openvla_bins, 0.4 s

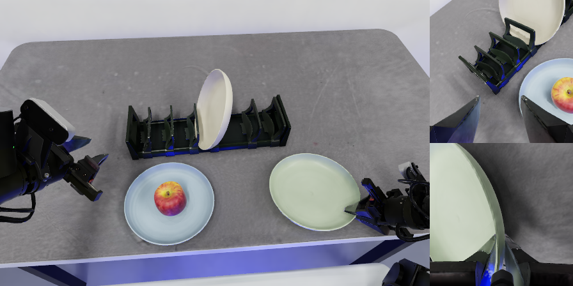R 287 144 605, -52 18 83, 64 73 23, 7. L -208 12 493, 32 -21 93, 77 62 -12, 39. Camera 607, 0 -60 -80

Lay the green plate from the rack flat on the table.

128 135 136 127 127 129 0 128 128 128 128 128 128 119
